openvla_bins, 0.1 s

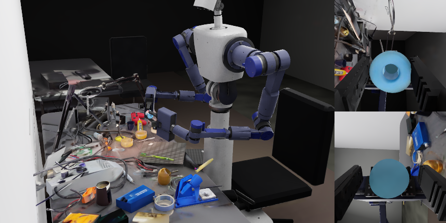R -100 4 1841, -4 49 -87, -7 87 49, 49. L -82 24 1807, -73 -37 57, 7 -88 -48, 34. Camera 901, 0 -94 -34

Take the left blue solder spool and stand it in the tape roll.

128 128 128 128 128 128 72 128 128 128 128 128 128 70
